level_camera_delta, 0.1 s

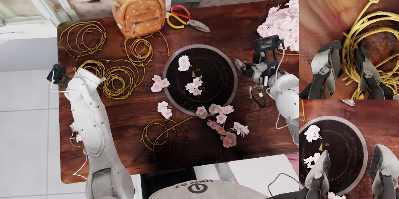R 331 743 276, -28 64 72, 95 10 28, 63. L -267 913 230, -26 93 28, 50 -11 86, 21. Camera 930, 0 98 18, 100 0 0

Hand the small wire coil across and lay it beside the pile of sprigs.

R500500500500500500499 L500495499499500500479
